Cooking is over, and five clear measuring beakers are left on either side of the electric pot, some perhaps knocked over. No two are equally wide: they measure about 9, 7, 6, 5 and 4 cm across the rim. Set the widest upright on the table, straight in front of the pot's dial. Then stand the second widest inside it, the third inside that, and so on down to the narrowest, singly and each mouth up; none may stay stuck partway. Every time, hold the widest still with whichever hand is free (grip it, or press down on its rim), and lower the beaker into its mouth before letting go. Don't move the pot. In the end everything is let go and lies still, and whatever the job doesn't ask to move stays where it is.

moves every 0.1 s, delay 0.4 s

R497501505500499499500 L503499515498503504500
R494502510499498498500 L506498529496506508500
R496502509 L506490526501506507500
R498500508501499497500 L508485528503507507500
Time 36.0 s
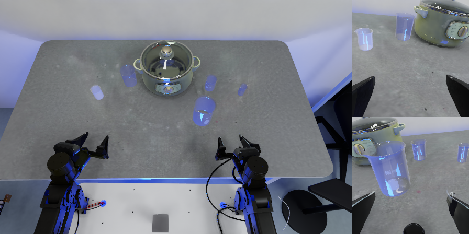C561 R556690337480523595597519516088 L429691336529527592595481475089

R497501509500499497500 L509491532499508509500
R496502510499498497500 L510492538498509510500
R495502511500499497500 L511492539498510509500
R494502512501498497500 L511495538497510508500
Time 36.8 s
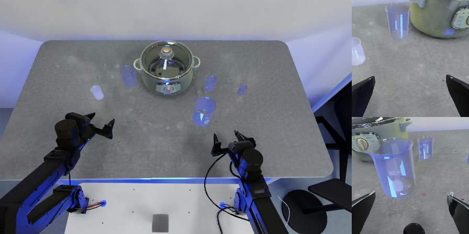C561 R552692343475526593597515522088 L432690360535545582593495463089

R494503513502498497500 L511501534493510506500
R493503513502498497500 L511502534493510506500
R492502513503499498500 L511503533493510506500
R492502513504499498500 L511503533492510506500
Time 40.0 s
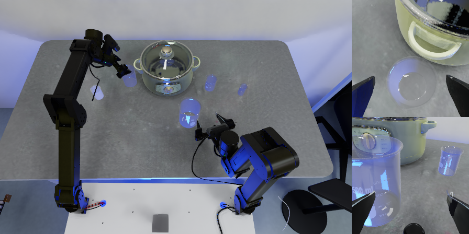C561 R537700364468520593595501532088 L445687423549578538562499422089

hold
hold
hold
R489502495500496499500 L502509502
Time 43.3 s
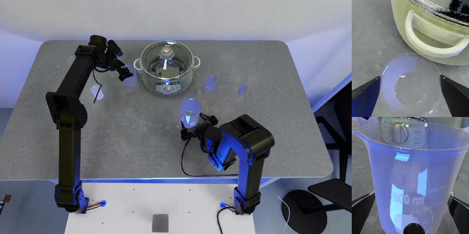C561 R519707368456521587589500545088 L447695424550578537562498421072

R499499502501500500490
R500499500501500500490
R500499500500500500491
R500498500500500501491
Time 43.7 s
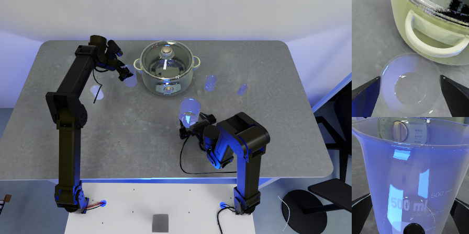C561 R518708370456521587589500545088 L447695424550578537562498421072

R500499500500500501491
hold
hold
hold
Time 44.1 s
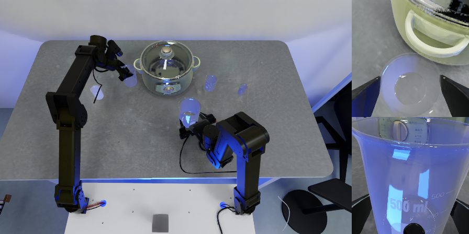C561 R518708370456521587589500545087 L447695424550578537562498421072

hold
R498494500501499500490 L499486495499499500490
R496488500 L498473491499497501490
R495486500 L499465482500495500490
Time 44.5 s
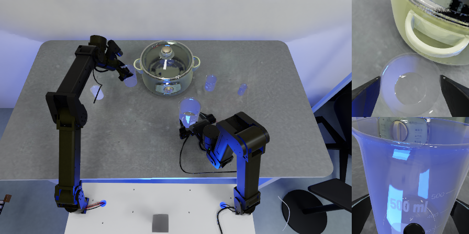C561 R518708370456521587589500545087 L447695424550578537562498421072

R495488500500498500490 L501461478503493499490
R497491501 L503464478504493499490
R494493501 L506469478505494499490
R491496500501498500490 L509472476504494498490
R489497500501497500490 L511471475504493498490
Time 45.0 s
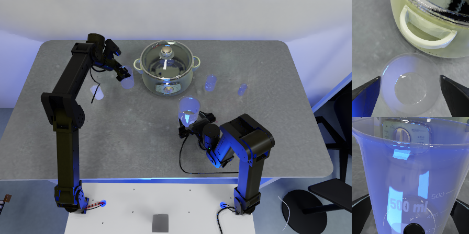C561 R517704370454521586589500547087 L445687415545582536567496425072

R489496501 L517469478505495498490
R488496500501497500490 L521469480505496498490
R489496500 L524471481505498497490
R489497501501498499490 L526471483505499497490
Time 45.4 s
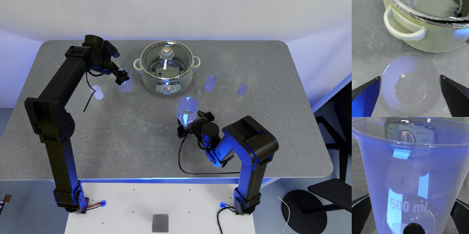C561 R515704369452522585587501549087 L447680404540582540573498431072

R489497501501497500490 L529471485505500497490
R490497501 L530472486504500497490
R489497500501498500490 L531473485503501497490
R488497500501497499490 L532472486503501497490
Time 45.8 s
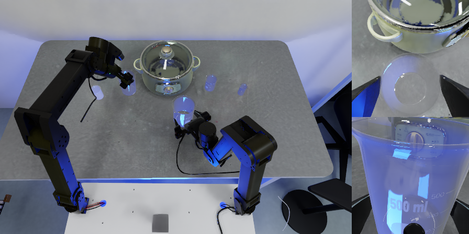C561 R510703369449522583586501552087 L455672395538582543575500434072

R489497501 L533471487504501497490
R489497501501498500490 L533472486504501496490
R488497501501498500490 L533474485503501496490
R489497501501498500490 L533474485503500496490
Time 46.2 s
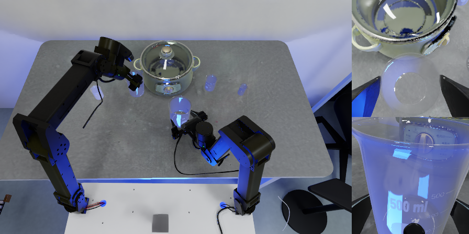C561 R506703368447523581584500555087 L467665388539581543574501432072

R489497501501498500490 L533477484503500496490
R489497501501498500490 L533481482502500496490
R489496500501498500490 L532482482501499496490
R493497501 L521484491502499496490
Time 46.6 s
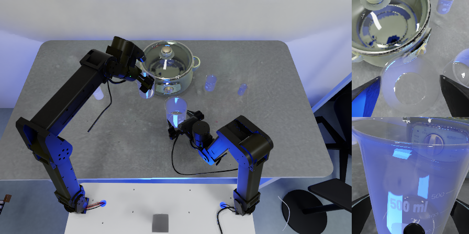C561 R503703368445523580582500557087 L478659382540580544573501431072

R495500501 L518490492502498496490
R496502502 L518493491502498496490
R496501502502499500490 L521493488502499496490
R497498503 L519490490502500495490
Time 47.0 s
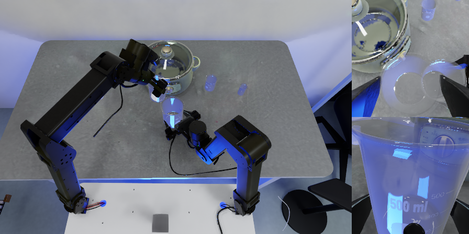C561 R500704367443524578581500559087 L489656374541580543572500430072

R497497503 L513488495503499495490
R497498502 L510491498503499496490
R496498502 L508494500503499496490
R496498502 L507495500503499496490
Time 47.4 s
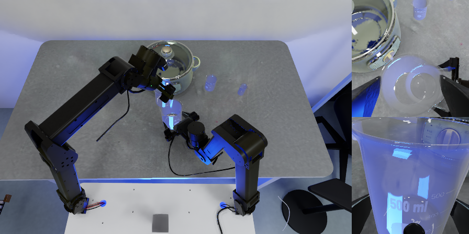C561 R499707367442525578580499560087 L494657370541581542573500431072

R496498502 L508495500503500495490
R497499502 L508494500503500495490
R497500501 L509494500503500495490
R498500501 L508492501503500495490
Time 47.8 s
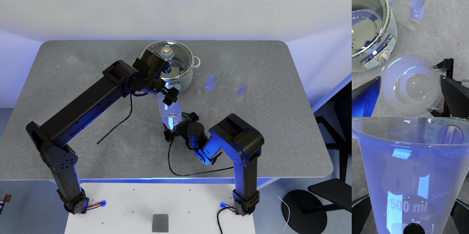C561 R498708367442525578580499560087 L496659368539581543574500432072

L506489502503500495490
L505487503503500495490
L504487503503500496490
L504488503503500496490
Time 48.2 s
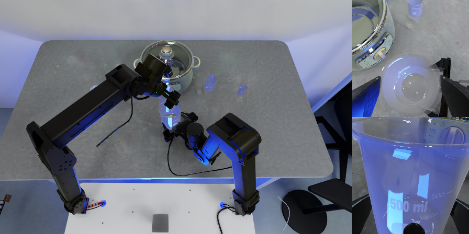C561 R497708367442523578580499560087 L497661367540581543574500432072

L504488503503500496490
L504490502502500496490
L503493501
L501497501
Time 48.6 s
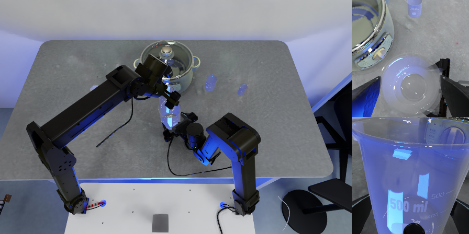C561 R497708367442523578580499560087 L497661367540581543574499433072

hold
hold
hold
hold
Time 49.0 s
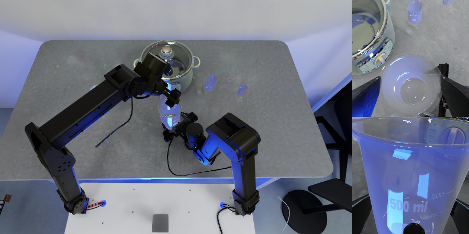C561 R497708367442523578580499560087 L498659368542579545574499433072

hold
L501514498500502500490
L502529497500504500490
L503529498500505501490
L503529499501505500490
L503529500501504500490
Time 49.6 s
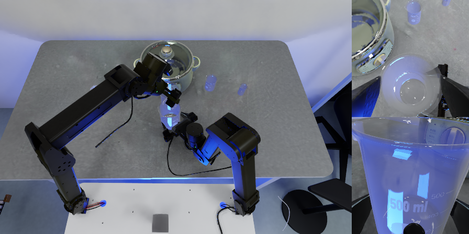C561 R497708367442523578580499560087 L498661367543578545573498432072

L502531499500503500490
L502519500
L501516500501502500490
L501516501
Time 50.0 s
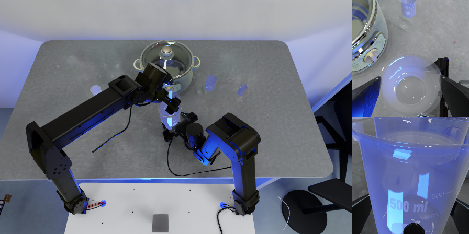C561 R497708368442523578580499560087 L499673366545579542570498428072

L500518500
L500515500
L500513500
L500512499
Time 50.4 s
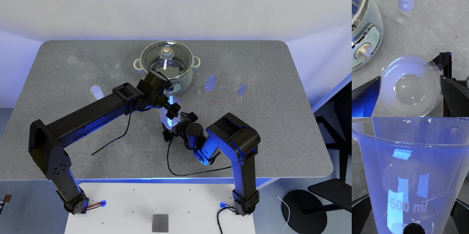C561 R497708368442523578580499560087 L499678366546578542569498427072

L500512499
L500513499
L500513500
L500511500
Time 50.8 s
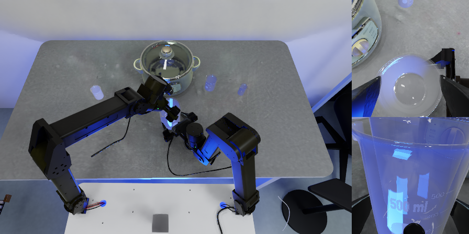C561 R497708368442523578580499560087 L499682366547578542569498427072

L500508499
L500505499
L499505499
L499505499
